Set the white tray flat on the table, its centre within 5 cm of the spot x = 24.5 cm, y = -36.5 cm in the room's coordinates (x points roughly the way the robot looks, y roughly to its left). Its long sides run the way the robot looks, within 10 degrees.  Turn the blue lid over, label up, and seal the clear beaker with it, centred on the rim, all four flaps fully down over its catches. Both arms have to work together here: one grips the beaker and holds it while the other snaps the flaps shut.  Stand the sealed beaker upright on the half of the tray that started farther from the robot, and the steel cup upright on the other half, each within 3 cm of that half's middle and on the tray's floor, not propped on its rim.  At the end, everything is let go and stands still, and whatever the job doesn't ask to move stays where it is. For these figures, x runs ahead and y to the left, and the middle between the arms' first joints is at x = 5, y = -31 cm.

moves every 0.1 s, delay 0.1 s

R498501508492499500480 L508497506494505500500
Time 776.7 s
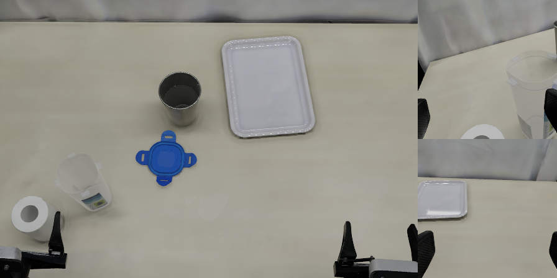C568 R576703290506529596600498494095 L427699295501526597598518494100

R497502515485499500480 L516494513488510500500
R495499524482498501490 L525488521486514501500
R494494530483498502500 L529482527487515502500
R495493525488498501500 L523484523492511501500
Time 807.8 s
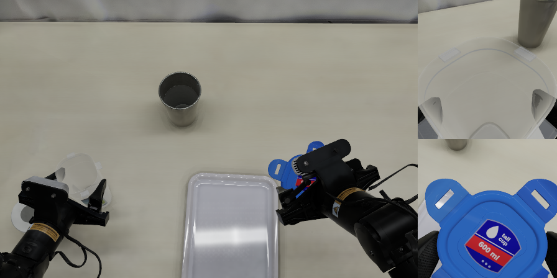C568 R543688306476582552592501540088 L444717316522550583597499475077

L500500500500500500479
L500500500500500500479
L508481505500501500490
L517461509
L528461515500505500490
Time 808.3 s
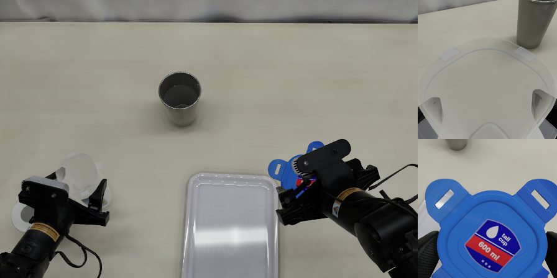C568 R543688306476582552592501540088 L446712317522550584597500474077

L534470518499508499490
L537480518499510499490
L539486519500510500490
L542491519500510500490
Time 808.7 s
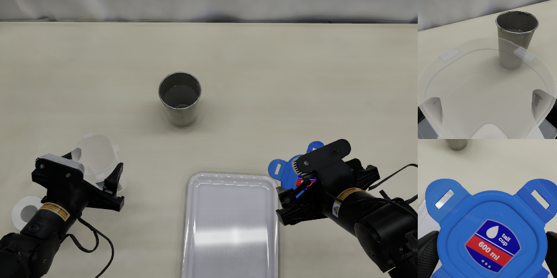C568 R543688306476582552592501540088 L457704322531550581594499465077

L541493519500509500490
L542494519500509500490
L543494519501509500490
L543495519501509500490
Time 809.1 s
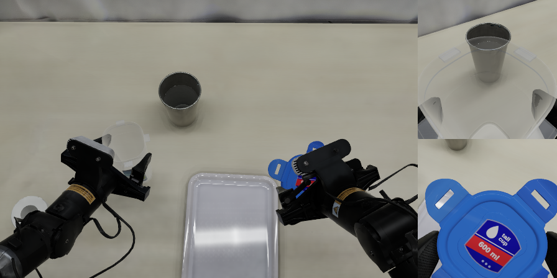C568 R543688306476582552592501540088 L471702327539551577590499456077

L543496519501508500490
L543496518501508500490
L543497517501508500490
L544498517501509500490
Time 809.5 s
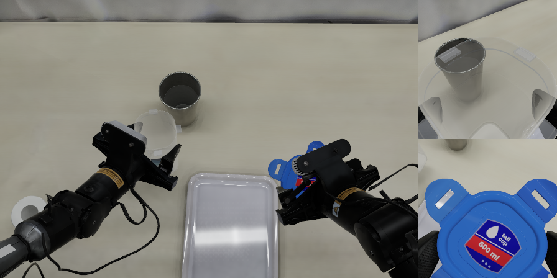C568 R543688306476582552592501540088 L484702332545551573585499448077

L545500517500510499490
L544500516500510499490
L544502515500509499490
L545503515501507500490
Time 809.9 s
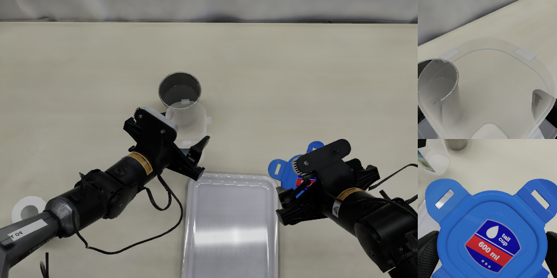C568 R543688306476582552592501540088 L498703337552550569580499440077

L544504514501506500490
L544506514501507500490
L542508513500506500490
L539509512500506500490
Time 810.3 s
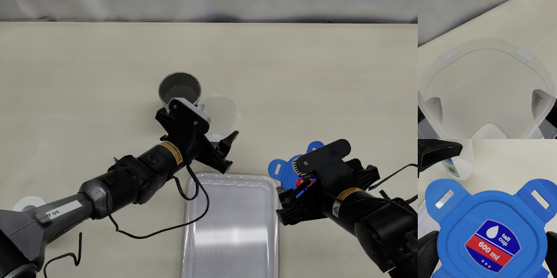C568 R543688306476582552592501540088 L513707342557551565575499434077

L529507508500505500490
L521510506500504500490
L515512504
L513513504
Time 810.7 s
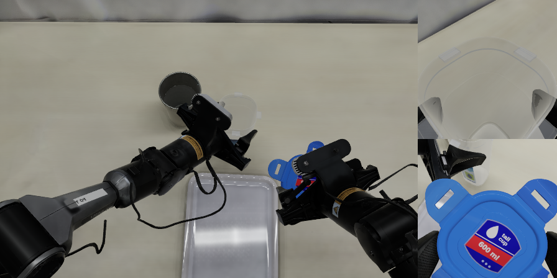C568 R543688306476582552592501540088 L519711343559552562573499432077

L512510504
L511504504503502498490
L510501505503501497490
L510500505503501497490
